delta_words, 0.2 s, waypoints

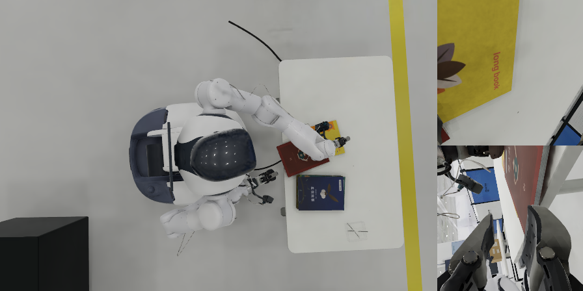R 295 1951 -62, 90 20 37, -19 98 -8, 25. L 611 1965 97, 55 81 21, 76 -59 29, 126. Camera 2010, 1 100 4, 100 -1 0

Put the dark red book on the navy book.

R right 0 tipaway 0 close 1 L left 37 up 1 near 25 tipaway 1 cw 3 tipright 3 open 1
